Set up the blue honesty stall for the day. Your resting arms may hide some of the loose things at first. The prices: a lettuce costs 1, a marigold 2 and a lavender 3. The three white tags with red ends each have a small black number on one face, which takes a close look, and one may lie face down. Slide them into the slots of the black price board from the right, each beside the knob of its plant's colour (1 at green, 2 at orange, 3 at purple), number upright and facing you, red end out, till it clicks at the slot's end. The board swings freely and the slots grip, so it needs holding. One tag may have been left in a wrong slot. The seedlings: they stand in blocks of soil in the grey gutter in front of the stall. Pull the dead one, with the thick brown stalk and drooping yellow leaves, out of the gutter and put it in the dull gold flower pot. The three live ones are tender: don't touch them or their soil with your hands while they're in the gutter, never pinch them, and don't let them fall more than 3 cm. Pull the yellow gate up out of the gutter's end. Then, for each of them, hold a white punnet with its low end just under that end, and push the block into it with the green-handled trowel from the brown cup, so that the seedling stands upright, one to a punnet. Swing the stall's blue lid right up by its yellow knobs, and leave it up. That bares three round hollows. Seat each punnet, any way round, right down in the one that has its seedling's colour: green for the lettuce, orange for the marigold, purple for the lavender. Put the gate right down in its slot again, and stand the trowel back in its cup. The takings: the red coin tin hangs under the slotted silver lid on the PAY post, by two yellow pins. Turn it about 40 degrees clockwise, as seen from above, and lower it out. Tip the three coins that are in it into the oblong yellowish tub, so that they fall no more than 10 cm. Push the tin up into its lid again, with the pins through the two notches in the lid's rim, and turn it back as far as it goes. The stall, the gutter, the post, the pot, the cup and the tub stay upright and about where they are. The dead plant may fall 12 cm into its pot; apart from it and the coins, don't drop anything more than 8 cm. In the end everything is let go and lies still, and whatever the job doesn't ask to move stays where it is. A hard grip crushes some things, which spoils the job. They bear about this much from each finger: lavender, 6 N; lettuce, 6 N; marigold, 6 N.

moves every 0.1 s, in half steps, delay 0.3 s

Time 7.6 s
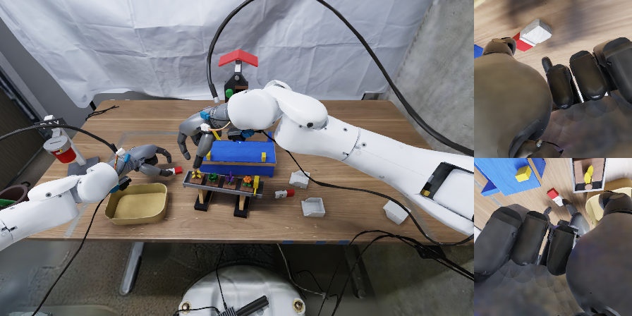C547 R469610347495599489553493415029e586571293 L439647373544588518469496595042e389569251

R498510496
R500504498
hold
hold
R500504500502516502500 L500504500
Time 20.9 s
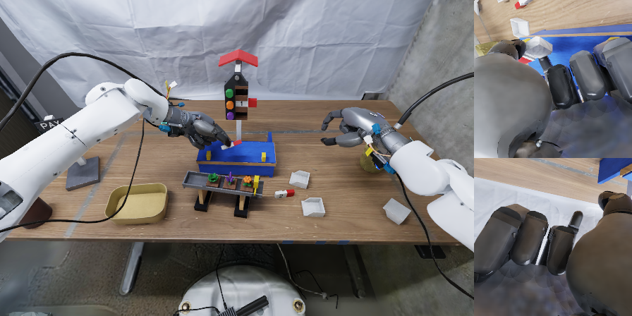C547 R559608371468585541479536409028e606584230 L492615368574551456493571570021e404570282

R425490484512480497500
R447494488508486499500
R447492490508486499500
R437492489510484499500
R425490484512480499500
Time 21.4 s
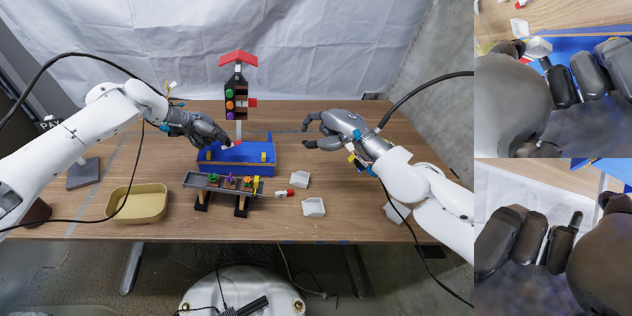C547 R545606368463582543491544410028e606585231 L492615368574551456493571570021e404570282

R449492490508488499500
R449494492508488499500
R437490489512484499500
R423488484514480499500
R447492490508486499500
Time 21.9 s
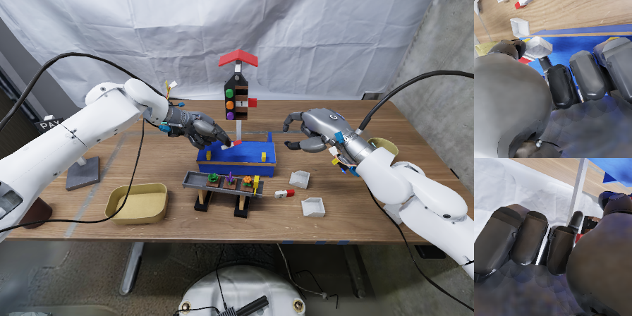C547 R532604366459579546502551414028e604586235 L492615368574551456493571570021e404570282

R447494492508486499500
R437496493512484499500
R427494490512482499500
R447496494508488499500
R464506505504494500500
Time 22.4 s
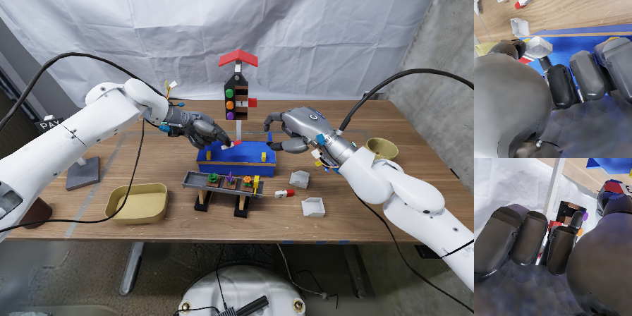C547 R517602363454575547515559421028e602588240 L492615368574551456493571570021e404570282

R471518510
R473522510
R477516510500498500500
R483512509502498500500
R487510507
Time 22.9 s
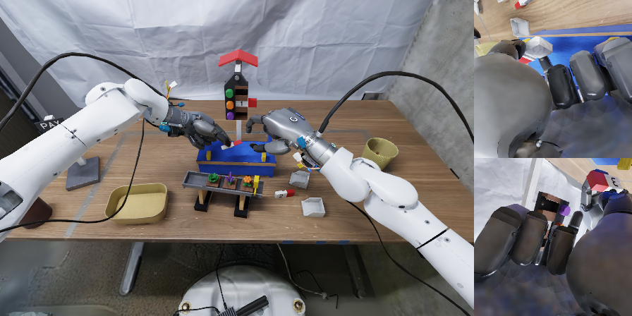C547 R507604363451573547520562424028e598590245 L492615368574551456493571570021e404570282

R486510505
R486510505
R486508505500498502500
R488508503
R492506501
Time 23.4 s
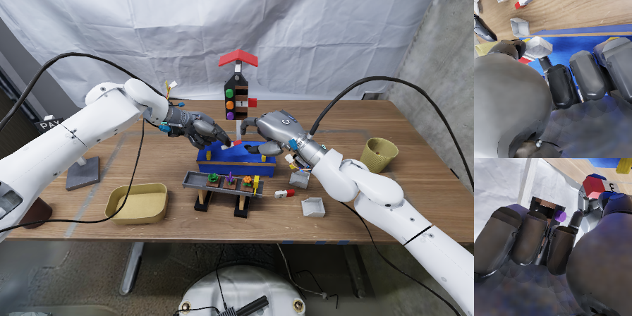C547 R504607366451573548520563425028e596591248 L492615368574551456493571570021e404570282

R496502498
hold
hold
R490510505500498498500
R487518509
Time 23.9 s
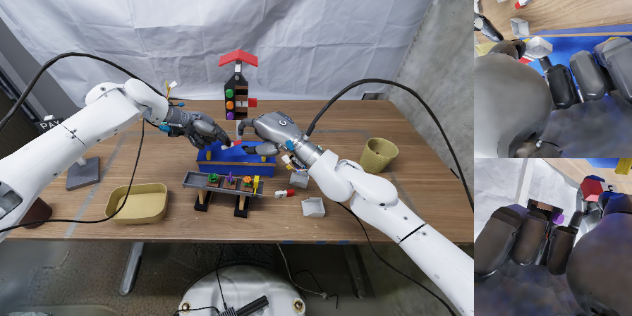C547 R503608366450573548520563425028e595592249 L492615368574551456493571570021e404570282

R488514507
R488512505
R488512507
R488514507
R494508504
R492506503
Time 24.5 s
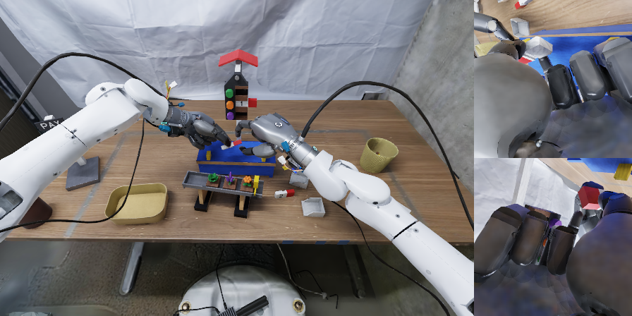C547 R501612368451573547521563425028e593592251 L492615368574551456493571570021e404570282

R492508505
R490512505
R492510505
R494504502498500500471
R496500500498500500471
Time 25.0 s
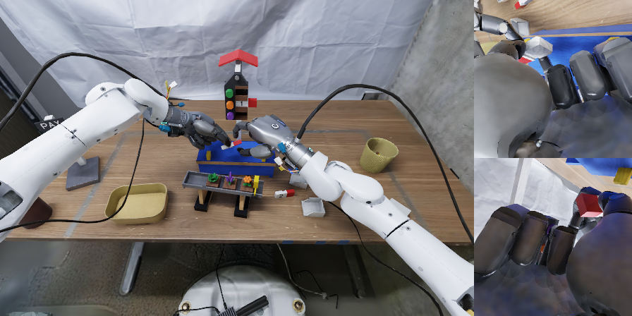C547 R499614369451573547521563425028e591593253 L492615368574551456493571570021e404570282

R498500500500500500492
R500500498500500500492
R500500498500500500492
hold
hold
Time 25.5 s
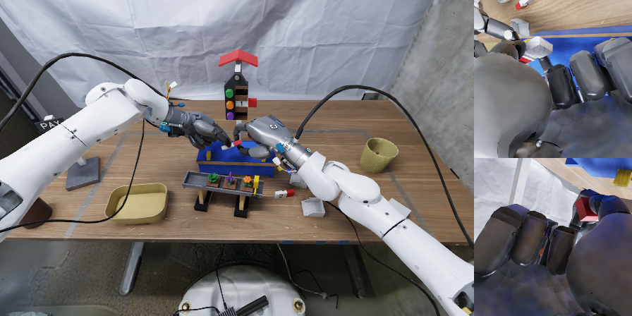C547 R499614370451573547521562425010e591593253 L492615367574551456494571570021e404570282

hold
hold
L498500500500500500528
L498500500500500500528
L498500500500500500521
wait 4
L479484514504500498518
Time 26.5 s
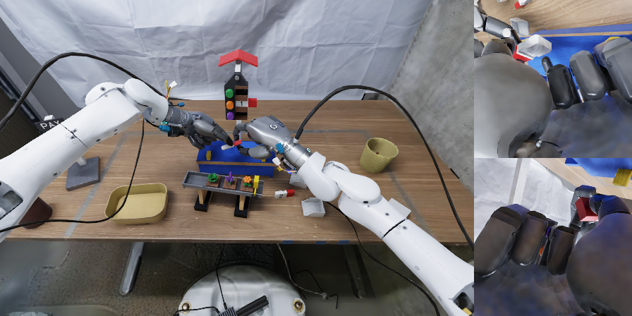C547 R499614370451573547521563425010e591593253 L492615368574551456493571571043e404570282

L458470529508500495518
L451468538510500497509
R521492484486506501492 L468474533520500494500
R542482467470514504492 L482478529531500492500
R554472476466518507492 L488488523533500489500
R552472494466518507492 L491492519533500489500
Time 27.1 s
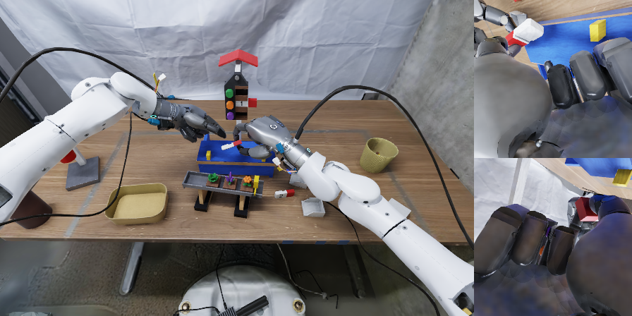C547 R500614369451575544520559422010e591593251 L485609374575552460496564577060e402569281

R553470516466520505492 L492494521533500489500
R552468524466520505492 L492496521533500489500
R551464532468520506492 L492496521533500487500
R551464540468520506492 L494494521533500487500
R548462552470518506492 L494496521531500490500
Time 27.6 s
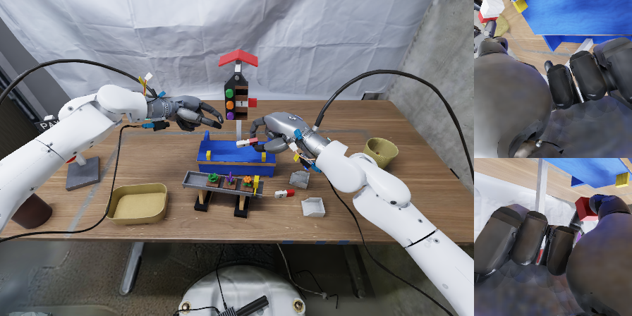C547 R513609368453585526504531405010e594593246 L483605380580555476501537593060e400572274

R545460561472518506492 L498494520529500490500
R532466550482512505492 L499498514519500492500
R520472549486510505492 L511498511517500493500
R512482549486508503492 L521496510517500493500
R508482548488508503492 L527498508515500493500
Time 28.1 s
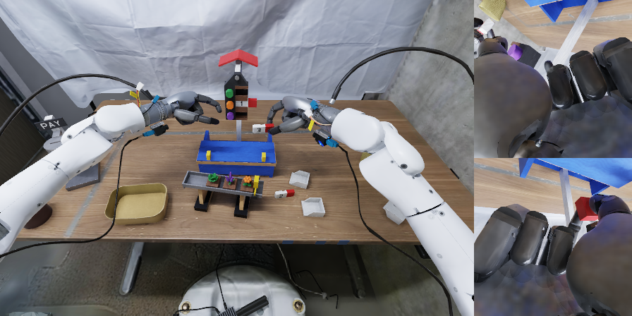C547 R524603378452587510489506401010e592592254 L482603385585552490504512599060e403576272

R505484534494504502492 L519500507512500497500
R493490519 L520502502
R487496509 L524500500
R482498503 L528502498
R486498503 L526500496
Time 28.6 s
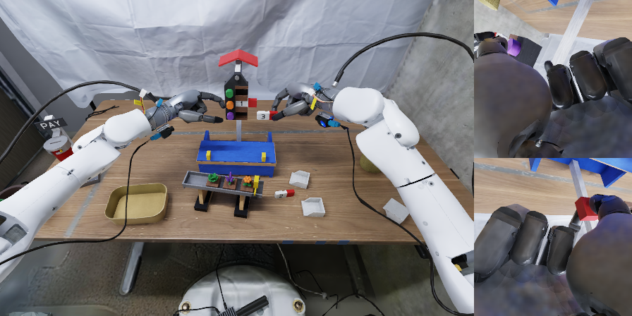C547 R526601386451587505484497401010e589590264 L486602387587550497504499600060e407579274

R488496505 L522500496
R488496505 L522500496
R488496505 L522500496
R488496503498502500492 L520500496
R494496502 L514500497500502500464
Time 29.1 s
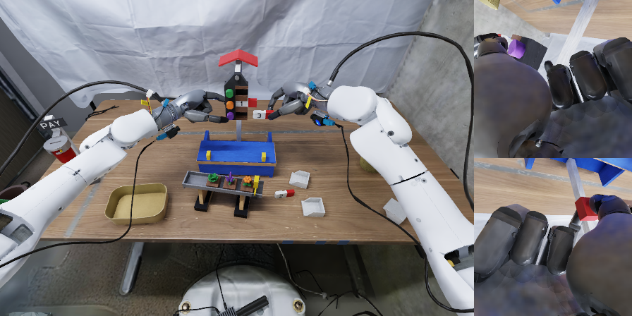C547 R523601387451587505484497401010e588590265 L490602387587550497504499600060e408580274

R494496502 L508502497500502500464
R498496502 L506502498500500500486
R498496502 L506502498500500500490
L506502498500502500490
L506502498500502500490
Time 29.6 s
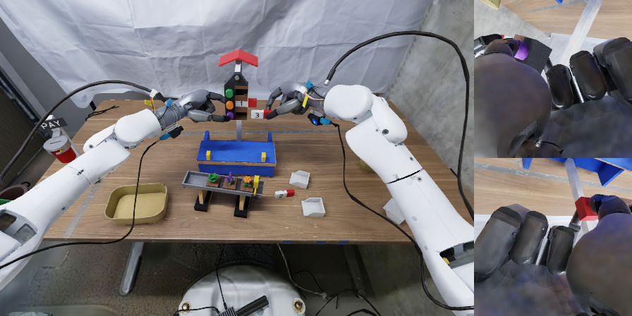C547 R521601387451587505484496401010e587590266 L492602387587550497504499600038e409580274

L504502498
L504502498
L504502498
hold
hold
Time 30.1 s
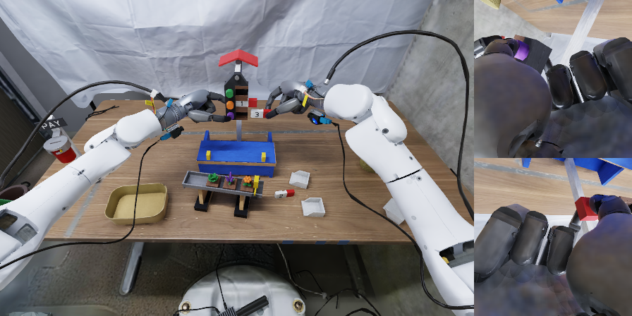C547 R521600387451587505484496401010e587590266 L492602387587550497504499600038e409580274

hold
R494500498498502500492
R488500499494502500492
R482498499
R484496501
R490498501
R490500501
R486498501
R488500501
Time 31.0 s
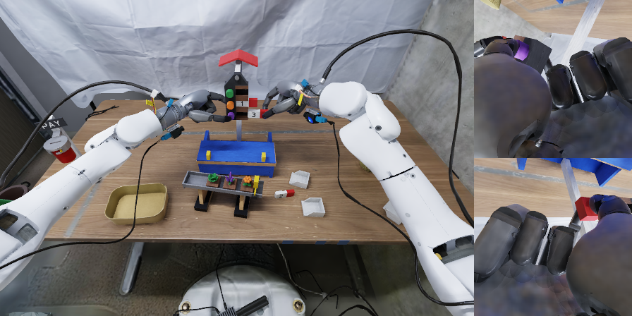C547 R519601387451587503483493402010e585590268 L492602387587550496504499600038e409580274

R494500500
hold
hold
hold
R488500501
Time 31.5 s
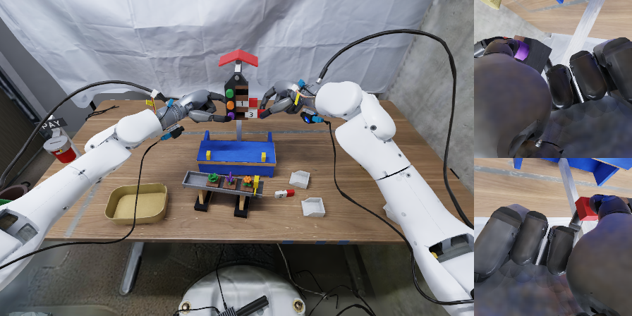C547 R517601387451587503483493402010e584590268 L492602387587550496504499600038e409580274

R478500502502500500492
R474500500
R486500501
R490500501
R488500501500502498492
R484498501
R482500499
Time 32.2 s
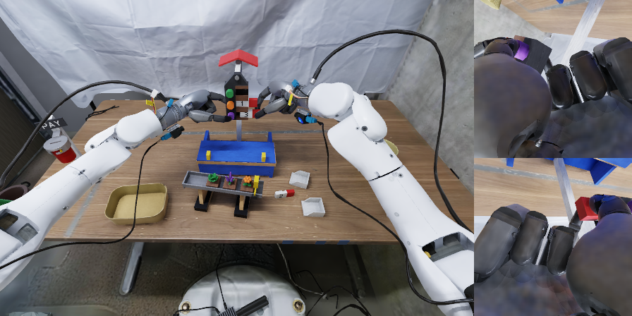C547 R513601388451587504483494402010e582591269 L492602387587550496504499600038e409580274

R484500501502500500492
R490500501
R494500498
R494500498
R494498498
